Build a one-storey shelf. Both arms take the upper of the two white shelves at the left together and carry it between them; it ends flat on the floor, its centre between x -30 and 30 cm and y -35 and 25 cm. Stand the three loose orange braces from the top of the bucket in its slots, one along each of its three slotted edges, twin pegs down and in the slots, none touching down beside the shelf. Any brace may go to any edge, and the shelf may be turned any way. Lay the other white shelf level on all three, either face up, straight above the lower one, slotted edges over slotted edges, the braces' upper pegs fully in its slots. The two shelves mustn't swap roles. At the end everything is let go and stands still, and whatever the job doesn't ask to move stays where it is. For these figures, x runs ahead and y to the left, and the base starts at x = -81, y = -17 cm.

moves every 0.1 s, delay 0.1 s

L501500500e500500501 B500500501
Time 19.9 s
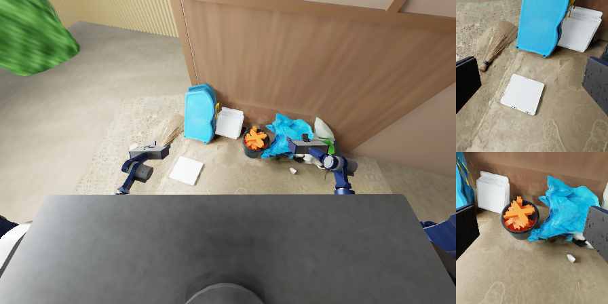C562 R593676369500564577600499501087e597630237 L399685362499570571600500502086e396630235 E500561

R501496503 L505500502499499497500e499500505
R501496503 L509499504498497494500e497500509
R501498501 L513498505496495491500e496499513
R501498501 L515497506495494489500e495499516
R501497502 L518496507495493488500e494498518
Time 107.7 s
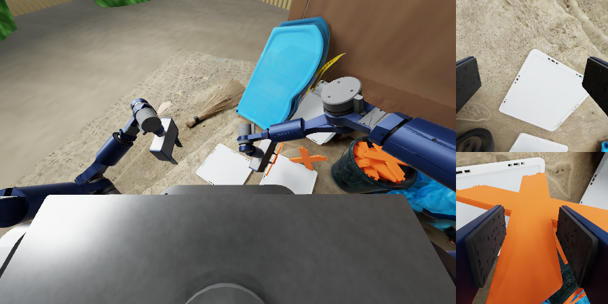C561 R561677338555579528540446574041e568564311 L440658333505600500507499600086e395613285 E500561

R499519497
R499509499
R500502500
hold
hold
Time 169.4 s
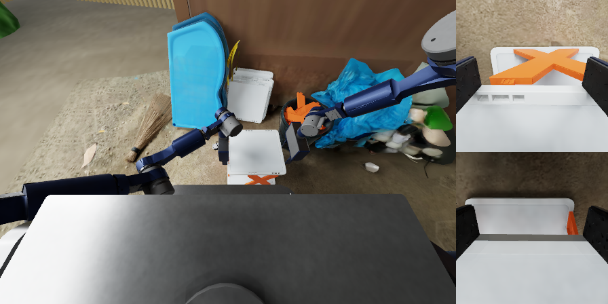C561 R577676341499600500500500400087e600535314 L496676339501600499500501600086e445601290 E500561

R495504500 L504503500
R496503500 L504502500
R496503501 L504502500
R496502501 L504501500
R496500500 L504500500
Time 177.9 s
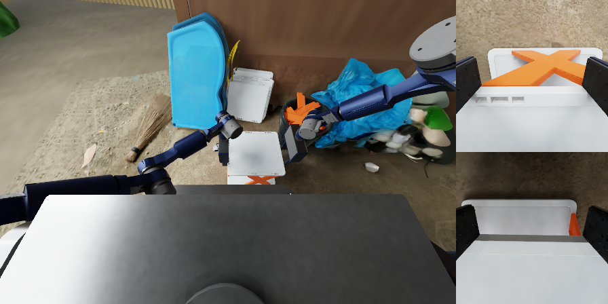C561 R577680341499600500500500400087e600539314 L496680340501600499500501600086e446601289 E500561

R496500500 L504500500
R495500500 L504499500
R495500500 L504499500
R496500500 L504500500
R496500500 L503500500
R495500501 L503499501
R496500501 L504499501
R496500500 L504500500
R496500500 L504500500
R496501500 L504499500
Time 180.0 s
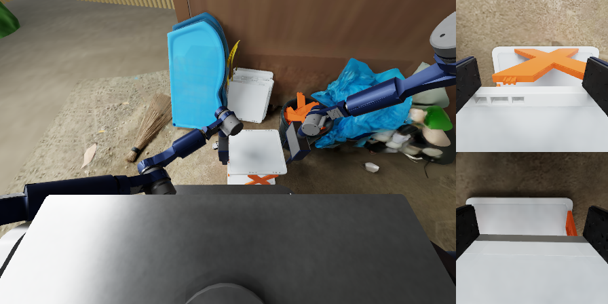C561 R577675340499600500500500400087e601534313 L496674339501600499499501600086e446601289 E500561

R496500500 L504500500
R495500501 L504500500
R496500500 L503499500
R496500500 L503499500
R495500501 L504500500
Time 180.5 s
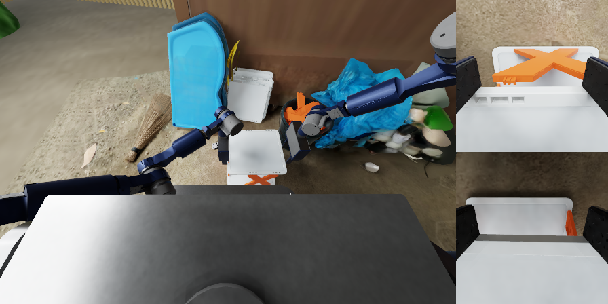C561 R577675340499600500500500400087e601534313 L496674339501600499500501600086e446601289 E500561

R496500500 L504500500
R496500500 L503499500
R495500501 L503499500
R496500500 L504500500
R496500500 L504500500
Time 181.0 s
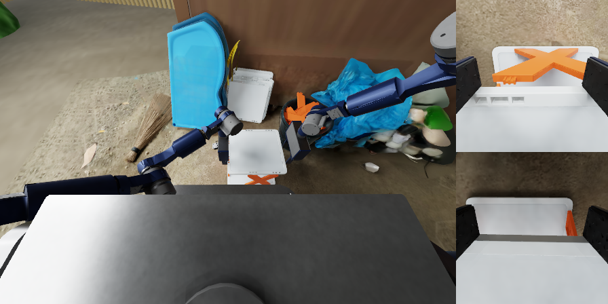C561 R577674340499600500500500400087e601534313 L496674339501600499499501600086e446601289 E500561

R496500501 L504499500
R496500501 L504499500
R496500500 L503500500
R496500500 L503500500
R495502502502499501500 L504501501502500499500
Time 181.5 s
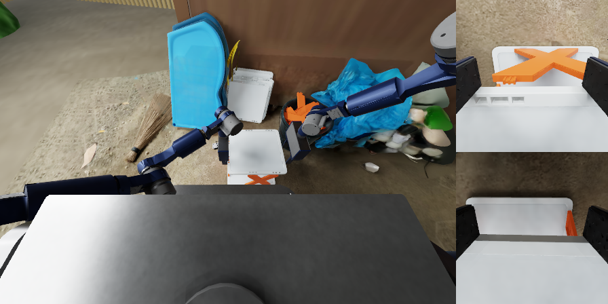C561 R577674340499600500500500400087e601534313 L496674339501600499499501600086e446601289 E500561

R495503503503499501500 L504503501503499499500
R496503501 L504504501
R496504500 L504503500
R495503500 L503502500
R495503500 L503502500
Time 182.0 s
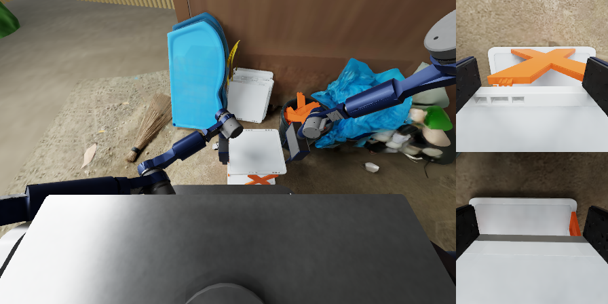C561 R577676341499600502501502400087e600535314 L496676340501600502499498600086e446603288 E500561

R496501501 L504501500
R496500501 L504501501
R495500500 L503500501
R496500500 L503499500
R496500500 L504499500
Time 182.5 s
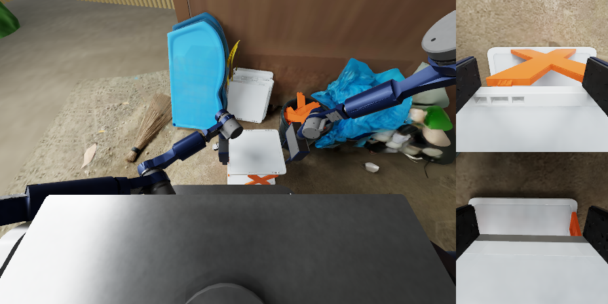C561 R577676341499600502501502400087e600535314 L496676340501600501499499600086e446603288 E500561

R495500500 L504500500
R495500500 L503500500
R496500501 L503499500
R496500501 L504499500
R496500500 L504500500
R496500500 L503500500
R495500501 L503500500
R495500501 L504499500
R496500500 L504499500
R496500500 L503500500
R495501499 L503501499
R495503498 L503502498
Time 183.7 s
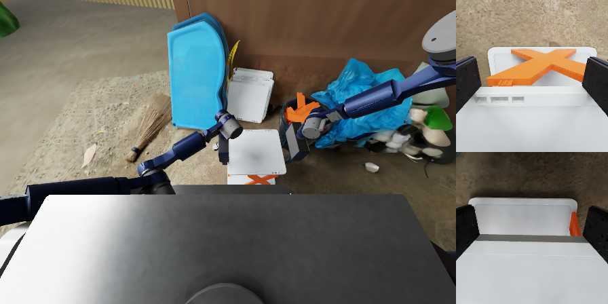C561 R577676341499600502501502400087e600535314 L496676340501600501499499600086e446603288 E500561

R495503499 L503502499
R496503500 L504503500
R496503501 L504503500
R495503500 L504502500
R495502500 L504501500
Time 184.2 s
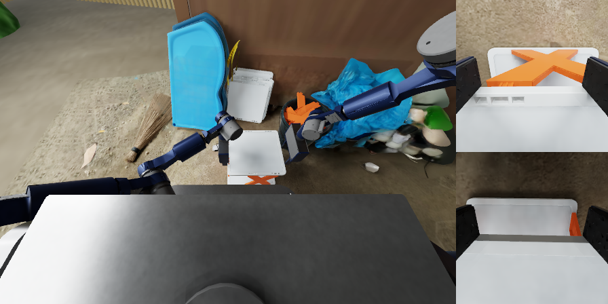C561 R577678341499600502501502400087e599536314 L496678339501600501499499600086e445603287 E500561

R496500500 L503500501
R496500501 L504499501
R495500501 L504499500
R495500500 L503500500
R496500500 L503500500
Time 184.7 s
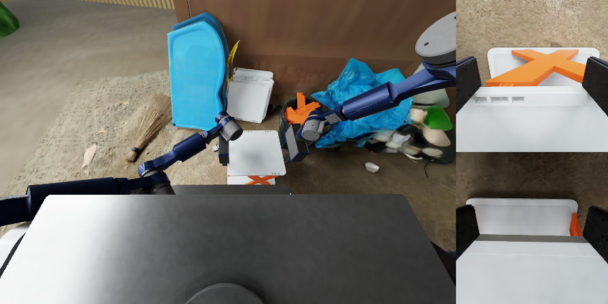C561 R577678341499600502501502400087e599536314 L496678339501600501499499600086e445603287 E500561

R496500500 L504499500
R496500501 L504499500
R495500501 L503500500
R495500500 L504500500
R496500500 L504499500
R496500500 L503499500
R495500500 L503500500
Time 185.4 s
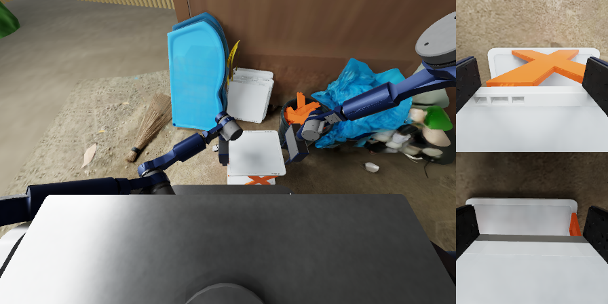C561 R577678341499600502501502400087e599536314 L496678339501600501499499600086e445604287 E500561

R495500501 L504500500
R496500500 L504499500
R496500500 L503499500
R496500501 L504499500
R495500501 L504500500
R495500500 L503500501
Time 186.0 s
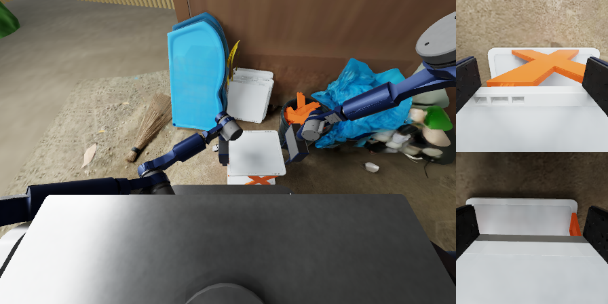C561 R577678341499600502501502400087e599536314 L496678339501600501499499600086e445604287 E500561

R496500500 L503500500
R496500500 L504500500e503502496
R496500500 L504499500
R496500501 L504499500
R496500501 L503500500
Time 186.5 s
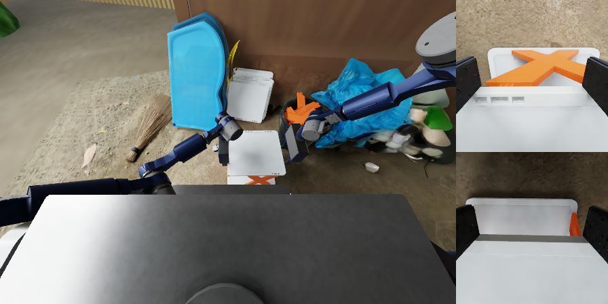C561 R577678341499600502501502400087e599536314 L496678339501600501499499600086e446604287 E500561

R495500500 L504499500
R495500500 L504499500
R496500500 L503500500
R496498501 L503497500
R495495501 L503494501
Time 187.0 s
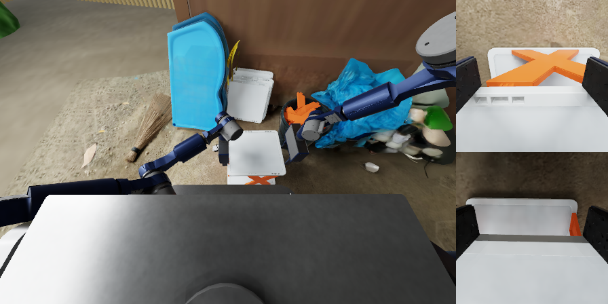C561 R577678341499600502501502400087e599536314 L496678339501600501499499600086e446604287 E500561

R495498500 L504498500
R496502500 L504502500
R496503500 L503502500
R495503501 L504502500
R495502501 L504501500
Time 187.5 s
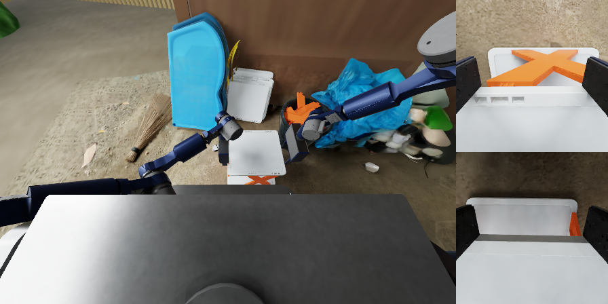C561 R577678341499600502501502400087e600536314 L496678339501600501499499600086e446604287 E500561

R496500500 L503500500
R496500500 L504499501
R495500500 L504499501
R496500500 L503500500
R496500500 L503500500
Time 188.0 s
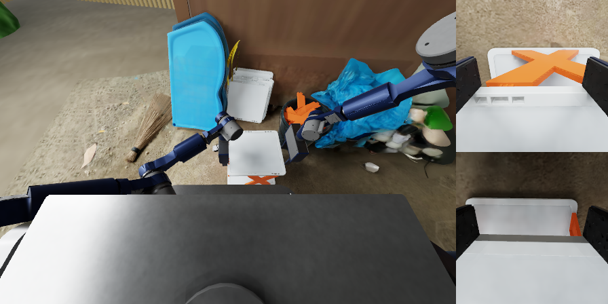C561 R577678341499600502501502400087e600537314 L496678339501600501499499600086e446604287 E500561

R495500501 L504499500
R496500501 L504499500
R496500500 L503500500
R495500500 L503500500
R495500501 L504499500
R496500500 L504500500
R496500500 L504500500
R495500501 L503499500
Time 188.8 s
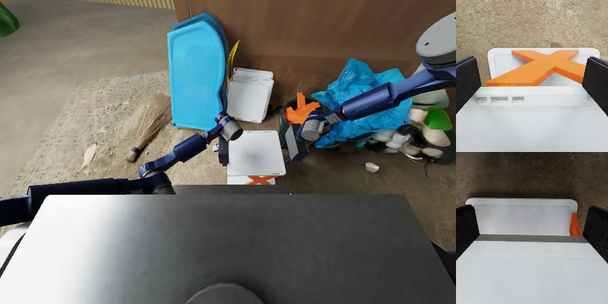C561 R577678341499600502501502400087e600537314 L496679339501600501499499600086e446604287 E500561

R495500501 L503499500
R496500500 L504500500
R496500500 L504500500
R495500501 L503499500
R496500500 L504499500
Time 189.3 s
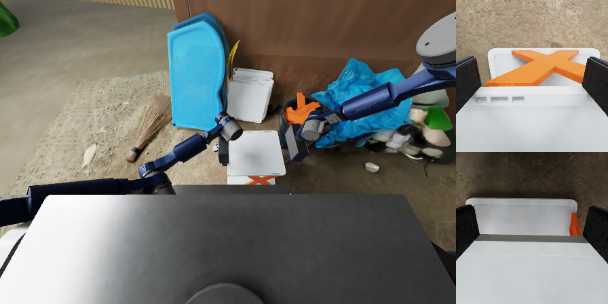C561 R577678341499600502501502400087e600537314 L496679339501600501499499600086e446604287 E500561

R496500500 L504500500
R495500501 L503500500
R496500501 L504499500
R496500500 L504499499
R495500500 L503500499
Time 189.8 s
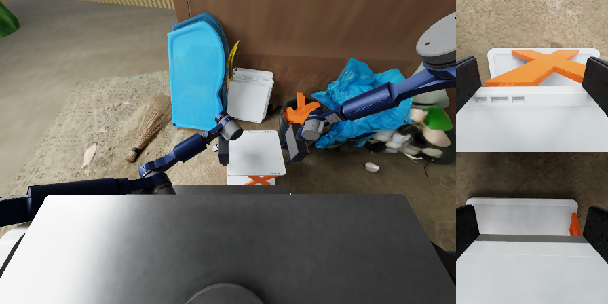C561 R577678341499600502501502400087e600537314 L496678339501600501499499600086e446604287 E500561

R495500501 L503500500
R496500500 L504499501
R496500500 L504500501
R495500501 L503500500
R496500501 L503499500
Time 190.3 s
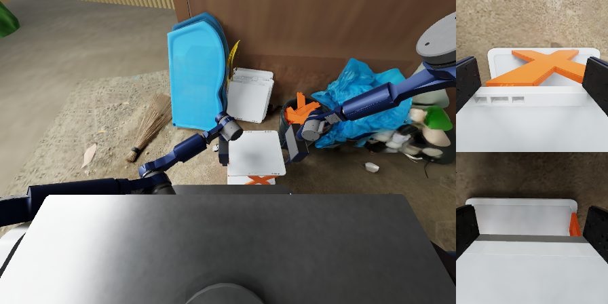C561 R577678341499600502501502400087e600537314 L496679339501600501499499600086e446604287 E500561

R496497501 L504496500
R496494501 L504493500
R496497500 L503497501
R495502500 L504502500
R496503500 L504503500
